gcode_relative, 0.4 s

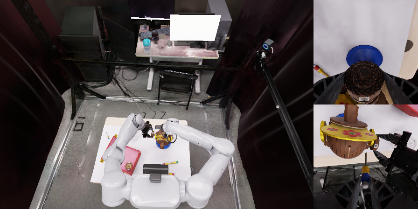R 451 -28 333, 39 26 -89, -5 97 26, 11. L 474 52 161, -8 -48 -87, 99 -16 0, 58. Camera -105 -16 1518, 54 3 -84, 4 -100 -1

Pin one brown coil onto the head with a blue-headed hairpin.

T1 G91 G1 X4.6 Y8.9 Z-10.8 A-4.5 B-1.4 C5.1 S0.0
T2 G91 G1 X0.0 Y0.0 Z0.0 A0.0 B0.0 C0.0 S16.3
